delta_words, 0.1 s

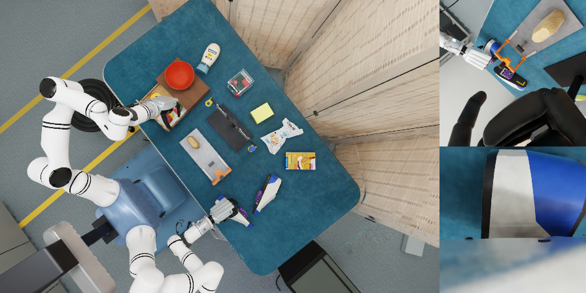R 47 1196 -276, 30 92 -24, 59 1 81, 90, tips -32 50 140, -35 154 137, -30 80 72, -46 83 66, -64 89 60. L -190 968 141, 50 60 -63, 27 58 77, 67, tips 36 61 138, 39 142 136, 32 81 71, 49 85 65, 65 90 57. Camera 1235, -1 100 4, 100 1 0

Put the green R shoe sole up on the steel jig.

R right 0 tipaway 0 open 6t500500500 L right 12 up 16 near 12 tipnear 2 tipright 1 open 8t500500500i500499500
